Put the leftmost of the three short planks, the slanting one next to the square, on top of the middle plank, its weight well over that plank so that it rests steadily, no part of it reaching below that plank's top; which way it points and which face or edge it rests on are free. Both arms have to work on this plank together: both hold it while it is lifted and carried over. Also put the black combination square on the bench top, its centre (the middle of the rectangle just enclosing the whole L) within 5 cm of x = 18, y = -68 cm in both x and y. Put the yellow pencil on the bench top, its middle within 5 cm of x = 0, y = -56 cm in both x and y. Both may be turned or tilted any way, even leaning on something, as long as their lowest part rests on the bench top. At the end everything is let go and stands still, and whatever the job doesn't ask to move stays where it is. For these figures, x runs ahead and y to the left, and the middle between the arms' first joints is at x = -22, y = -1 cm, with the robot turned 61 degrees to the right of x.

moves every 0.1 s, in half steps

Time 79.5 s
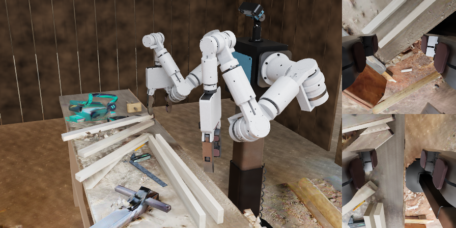C520 R485694792500600501595500530101e519648756 L541666572507600502538495593102e575623557

R486502474496508501500 L476508521506492502500
R469502449490518503500 L453518536511482504500
R462502429486522503494 L438522548515476505493e508498490
R458502421484524503494e509486482 L432524552517474506493e510498489
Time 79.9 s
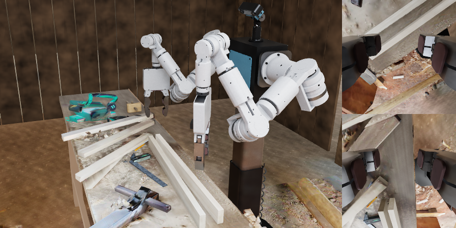C520 R480695781499600494599502515093e521645751 L530668582502599512526488596093e575624559

R454502414483526505500e510492484 L427526555517472506500
R449504410483528505500 L421530561519470507500
R448504401482528504495 L414532569521470507492
R448504396480530503495e517502489 L411534570521468507492
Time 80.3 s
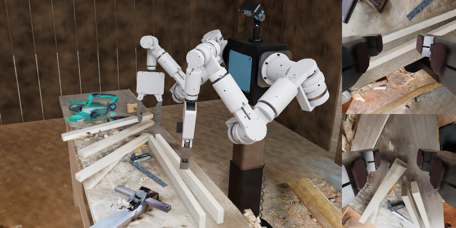C520 R469696760494598481600505492089e525643747 L512674596492596525505475597086e574629562

R447504398480532503500e511520504 L407534575523466508500
R446504402482530504500 L407536575523466508495
R447504405483530505494 L402538578523464508492
R448504403482530504494e520528505 L400538579524464509500
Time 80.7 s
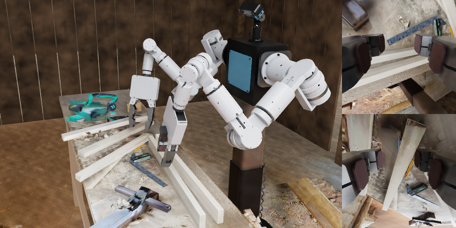C520 R458698739486594470594504467080e528647747 L490680613477590538482458589076e573640571

R453504411483528505500 L403540580524466509496
R455504418486526503500 L403540580523464508495
R459502426486522503494 L403540580523464508500
R464502434488520504500 L408540580523466508496
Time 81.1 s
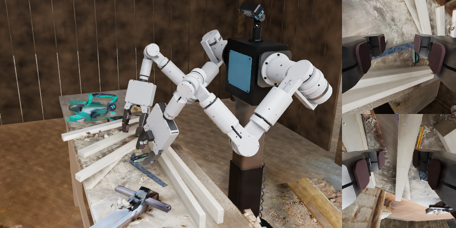C520 R448699722477591464586501449074e532651748 L468686630459579545463441571070e575654584

R471500449490516503500 L410536574523468508491
R477500458492512504500 L412540575523470508500
R487498478495508502500 L417538572521470507500
R496496494 L425538569519472507495
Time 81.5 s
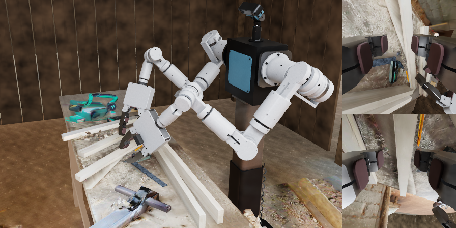C520 R445700715474589462582500443075e535654749 L448692646443568545453427550060e578665600

R496494499 L431536562517474506494
R496494501 L434536559516476503500
R494494500 L444530550514480503500e515516518
R496494499 L448526545511480504500e515514501
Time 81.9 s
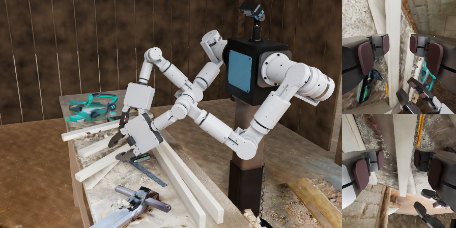C520 R445700715474589462582499443074e535654749 L433695660432560543449420531055e581669611

R498496499 L461528533507486505500
L470522532508490503500
L485518514504494501500e503504497
L498512499e503502480
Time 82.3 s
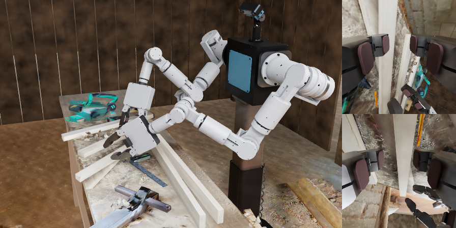C520 R445700715474589462582499442074e535654749 L428699665428556541449418524055e582671614

L503510492
L500508494
L500508494
L501504496
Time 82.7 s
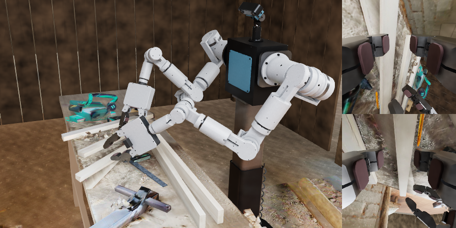C520 R445700715474589462582500442075e535654749 L428699665428557540449418524055e582671613

L501504498
hold
hold
hold
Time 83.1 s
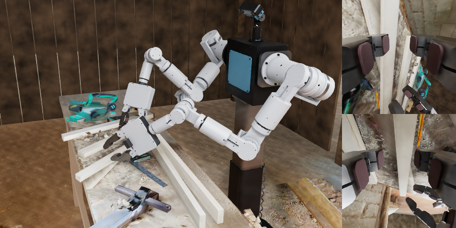C520 R445700715474589462582500442074e535654749 L428699664428557540449418524055e582671612

hold
hold
hold
hold
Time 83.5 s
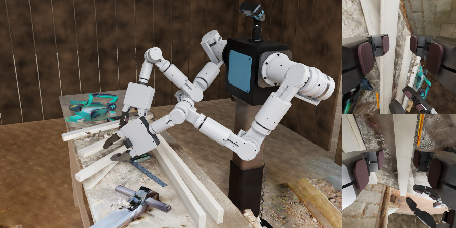C520 R445700715474589462582500442074e535654749 L428699664428557540449418524055e582671612

hold
hold
hold
hold
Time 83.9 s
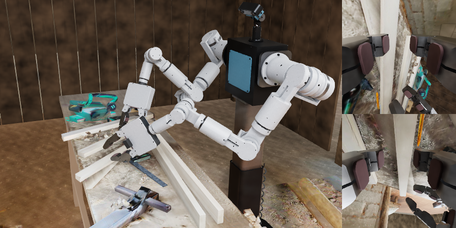C520 R445700715474589462582500442075e535654749 L428699664428557540449418524055e582671612

hold
hold
hold
hold
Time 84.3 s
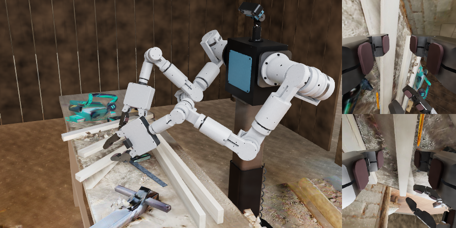C520 R445700715474588462582500442075e535654749 L428699664428557540449418524055e582671612

hold
hold
hold
hold
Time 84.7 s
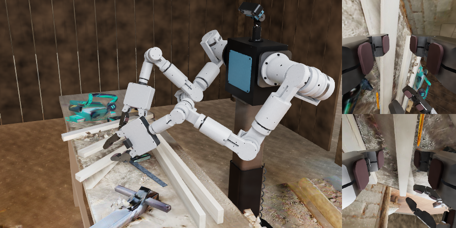C520 R445700715474588462582500442074e535654749 L428699664428557540449418524055e582671612

hold
hold
hold
hold
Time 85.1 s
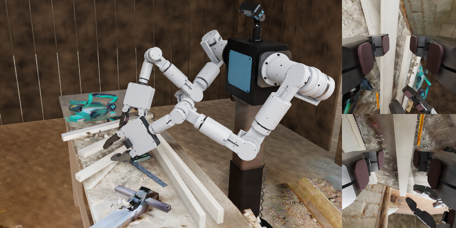C520 R445700715474588462582500442074e535654749 L428699664428557540449418524055e582671612

hold
hold
hold
hold
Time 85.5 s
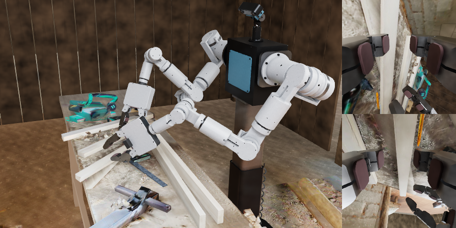C520 R445700715474588462582500442075e535654749 L428699664428557540449418524055e582671612

hold
hold
hold
hold
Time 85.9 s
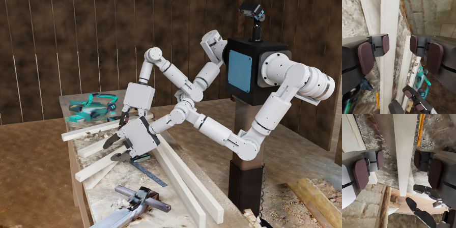C520 R445700715474588462582500442075e535654749 L428699664428557540449418524055e582671612

hold
hold
hold
hold
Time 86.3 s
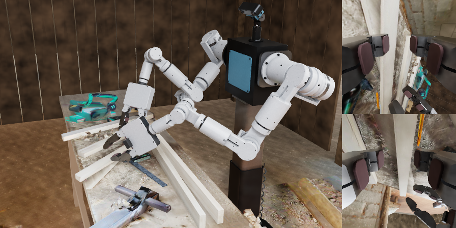C520 R445700715474588462582500442074e535654749 L428699664428557540449418524055e582671612

hold
hold
hold
hold
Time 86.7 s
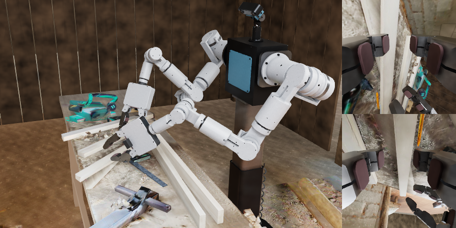C520 R445700715474588462582500442074e535654749 L428699664428557540449418524055e582671612

hold
hold
hold
hold
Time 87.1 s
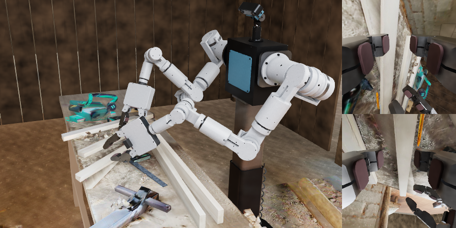C520 R445700715474588462582500442076e535654749 L428699664428557540449418524055e582671612

hold
hold
hold
hold
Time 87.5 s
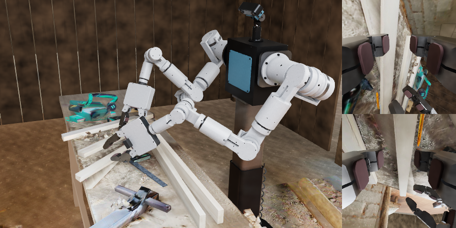C520 R445700715474588462582500442075e535654749 L428699664428557540449418524055e582671612

hold
hold
hold
hold
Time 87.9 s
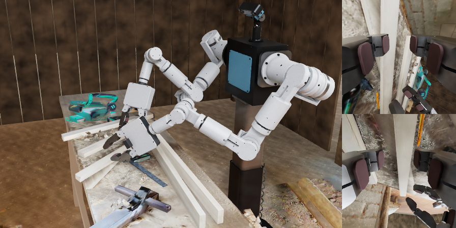C520 R445700715474588462582500442074e535654749 L428699664428557540449418524055e582671612

hold
hold
hold
hold
